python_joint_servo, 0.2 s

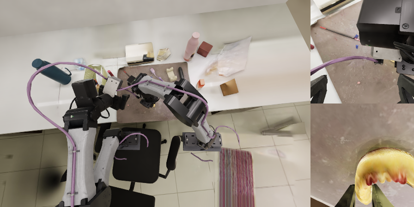R joints 53 125 88 -65 -2 -4, 207 54 31, -16 -15 -98, 83 -55 -5, 17. L joints 7 44 45 -55 21 25, 216 197 212, 59 -29 -76, -42 -91 2, 78. Camera 27 5 748, 25 4 -97, 1 -100 -4
right.servo_j([0.923, 2.186, 1.540, -1.140, -0.039, -0.074])
right.gripper.move(0.017)
left.servo_j([0.126, 0.770, 0.781, -0.959, 0.371, 0.437])
left.gripper.move(0.078)

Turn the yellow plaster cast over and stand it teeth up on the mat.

right.servo_j([0.930, 2.201, 1.520, -1.155, 0.010, -0.063])
right.gripper.move(0.011)
left.servo_j([0.128, 0.782, 0.797, -0.961, 0.341, 0.440])
